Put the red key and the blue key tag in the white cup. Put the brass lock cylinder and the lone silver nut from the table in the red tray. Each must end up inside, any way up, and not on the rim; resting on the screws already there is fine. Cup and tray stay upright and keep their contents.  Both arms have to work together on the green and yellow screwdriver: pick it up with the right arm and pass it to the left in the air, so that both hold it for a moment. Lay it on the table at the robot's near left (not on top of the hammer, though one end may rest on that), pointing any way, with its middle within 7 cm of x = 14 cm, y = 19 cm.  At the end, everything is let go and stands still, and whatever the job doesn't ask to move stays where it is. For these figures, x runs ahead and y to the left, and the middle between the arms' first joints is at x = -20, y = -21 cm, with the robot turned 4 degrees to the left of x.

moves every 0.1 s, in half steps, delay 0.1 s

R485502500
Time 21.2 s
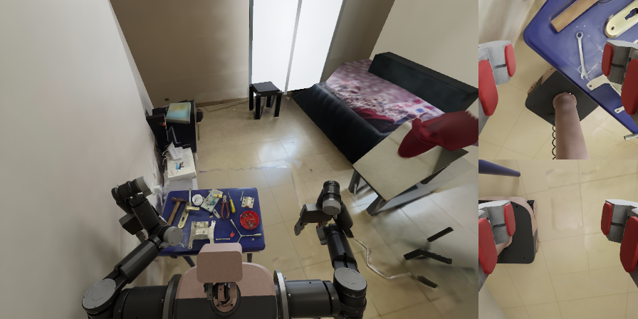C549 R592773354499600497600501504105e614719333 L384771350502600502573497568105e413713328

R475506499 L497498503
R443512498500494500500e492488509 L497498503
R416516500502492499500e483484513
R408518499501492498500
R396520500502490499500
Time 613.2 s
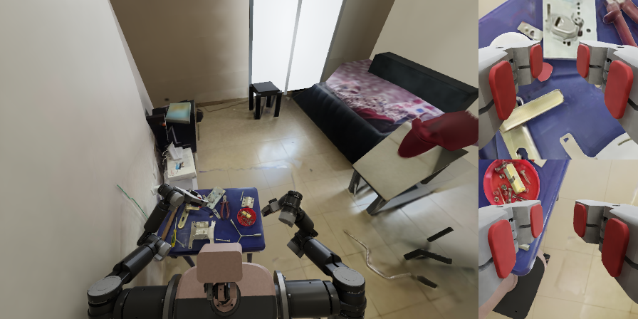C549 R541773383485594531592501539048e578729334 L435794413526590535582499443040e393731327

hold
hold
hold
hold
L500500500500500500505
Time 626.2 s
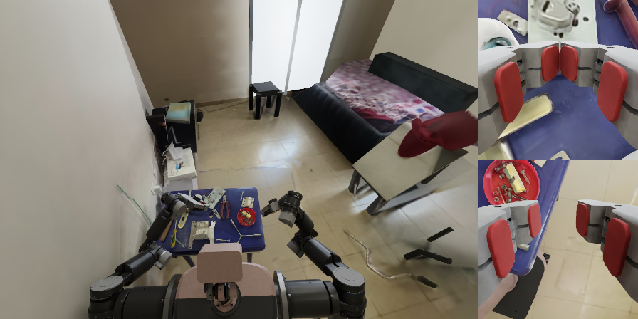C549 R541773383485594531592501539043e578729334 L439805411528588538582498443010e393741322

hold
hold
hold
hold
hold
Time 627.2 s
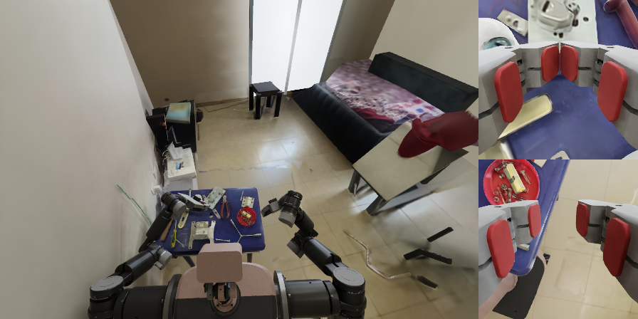C549 R541773383485594531592501539043e578729334 L439805411528588538582498443010e393741322

hold
hold
hold
hold
hold
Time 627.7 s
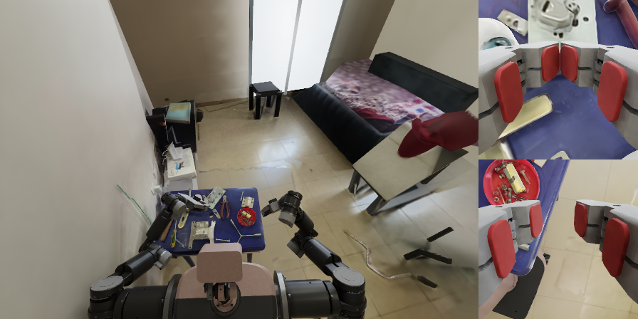C549 R541773383485594531592501539049e578729334 L439805411528588538582498443010e393741322

hold
hold
R500500500500500500505
hold
hold
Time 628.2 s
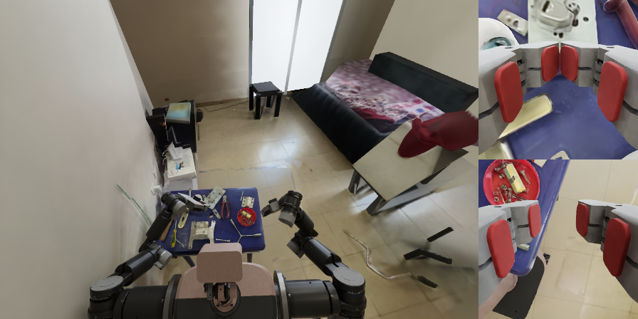C549 R541773383485594531592501539045e578729334 L439805411528588538582498443010e393741322

hold
hold
hold
hold
R500500500500500500505
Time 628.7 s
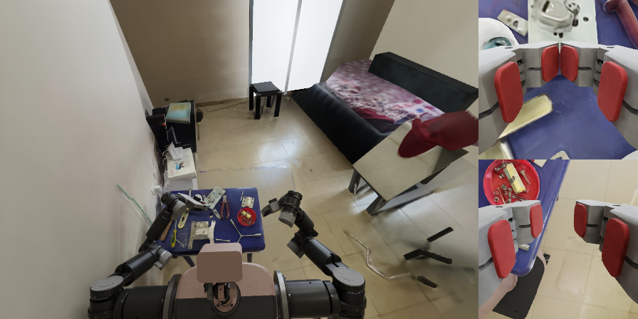C549 R541773383485594531592501539048e578729334 L439805411528588538582498443010e393741322

hold
hold
R500500500500500500506
hold
hold
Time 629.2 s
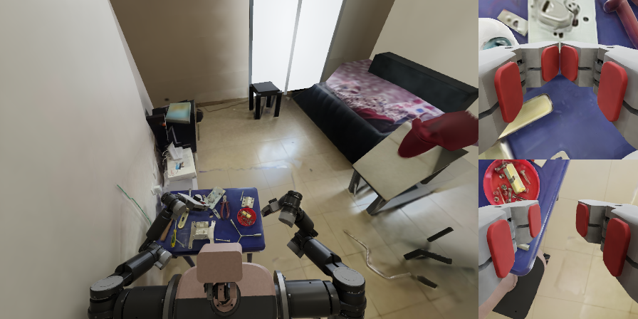C549 R541773383485594531592501539046e578729334 L439805411528588538582498443010e393741322

hold
hold
hold
hold
R500500500500500500505
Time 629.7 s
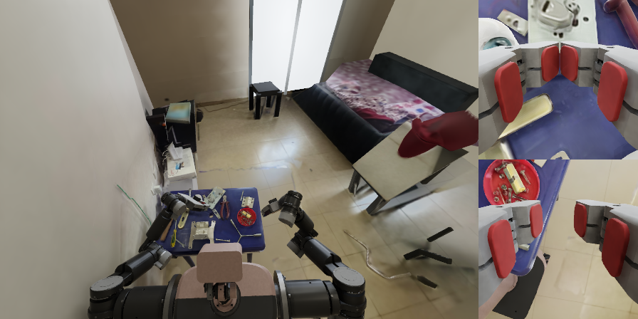C549 R541773383485594531592501539049e578729334 L439805411528588538582498443010e393741322

hold
hold
hold
hold
hold
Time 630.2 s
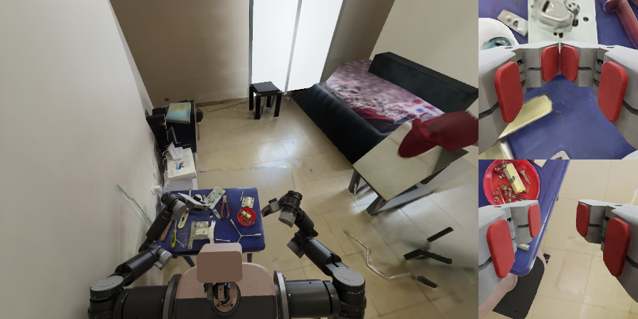C549 R541773383485594531592501539044e578729334 L439805411528588538582498443010e393741322

hold
hold
hold
hold
R500500500500500500505
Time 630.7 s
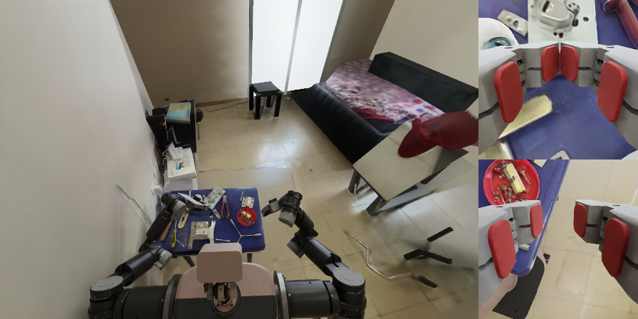C549 R541773383485594531592501539048e578729334 L439805411528588538582498443010e393741322

hold
hold
hold
hold
hold
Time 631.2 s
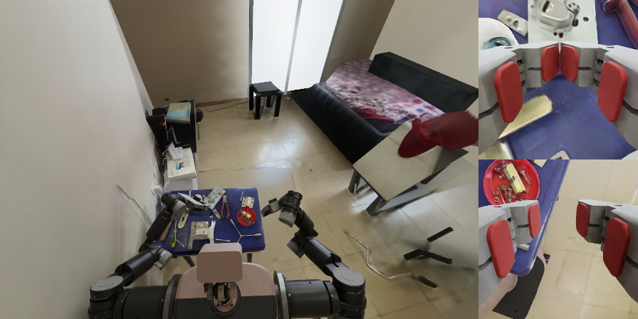C549 R541773383485594531592501539045e578729334 L439805411528588538582498443010e393741322

hold
R500500500500500500505
hold
hold
R500500500500500500505
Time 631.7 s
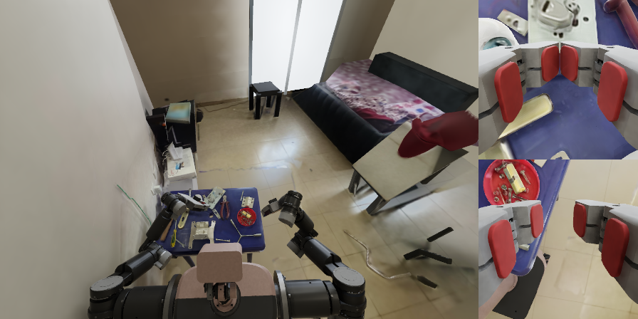C549 R541773383485594531592501539048e578729334 L439805411528588538582498443010e393741322

hold
hold
L498500501
L496500501
L495500504
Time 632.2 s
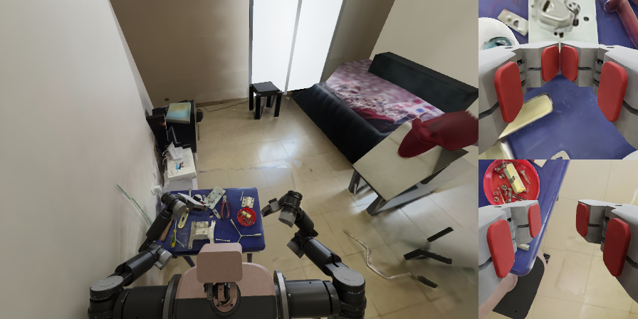C549 R541773383485594531592501539045e578729334 L438805412528588538582499443010e393741322

L495500504
R500500500500500500505 L497500503
L497500503
L497500503
L495500504
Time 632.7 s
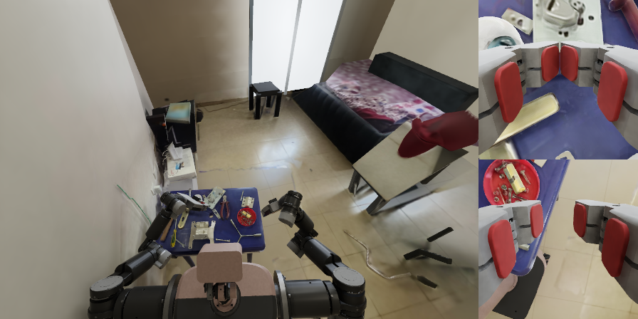C549 R541773383485594531592501539045e578729334 L437805412528588538582499443010e393741322

L495500504
L494500502
L496500501
L497500503
L497498503
